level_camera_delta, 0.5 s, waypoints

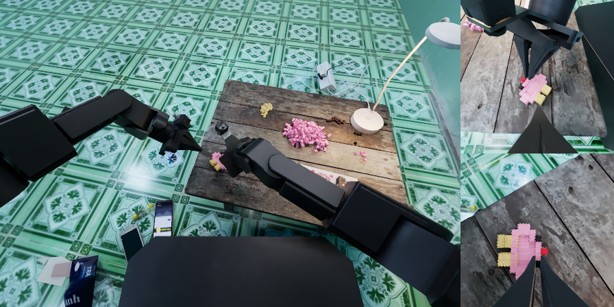R -8 545 297, -39 83 41, 74 1 68, 5. L -93 496 300, 79 60 -14, -21 6 -98, 0. Base. Camera 570, 0 87 50, 100 0 0

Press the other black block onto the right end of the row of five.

R501505500500501500496 L547502523503538496500 B500500500
